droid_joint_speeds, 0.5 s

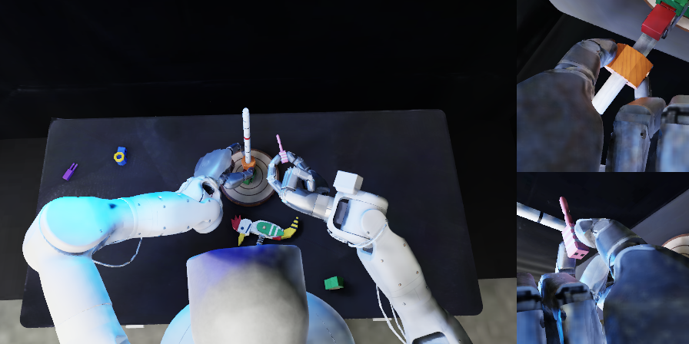R joints 18 -34 70 119 126 -40 18, 463 -59 300, 95 31 3, 31 -93 -19, 10, tips -42 -85 197, -41 -103 197, -26 -75 100, -5 -78 94, 13 -85 83. L joints 100 -28 -44 92 -37 -48 -15, 524 23 116, 27 -65 -71, 92 40 -2, 31, tips -43 77 196, -45 118 198, -25 76 99, -4 79 94, 15 84 84. Camera 67 -8 1231, 36 0 -93, -1 -100 -1

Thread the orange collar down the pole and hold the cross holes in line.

[0.08, -0.16, -0.15, -0.11, -0.37, -0.11, -0.26, 1.00, 0.000, 0.000, 0.000, 0.000, 0.000, 0.000, 0.000, 0.000, 0.000, 0.000, 0.000, 0.000, 0.000, 0.000, 0.000, 0.00, 0.00, 0.00, 0.00, 0.00, 0.00, 0.00, 1.00, 0.000, 0.000, 0.000, 0.000, 0.000, 0.000, 0.000, 0.000, 0.000, 0.000, 0.000, 0.000, 0.000, 0.000, 0.000]
